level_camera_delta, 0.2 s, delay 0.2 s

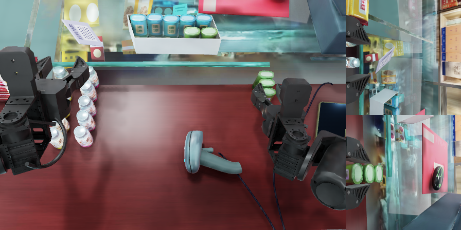R 261 781 380, 3 59 81, 100 0 -4, 39. L -212 638 367, -1 57 82, 100 0 1, 56. Camera 868, 2 93 37, 100 -2 0

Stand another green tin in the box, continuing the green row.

R473421500501500500490 L500500500500500500501
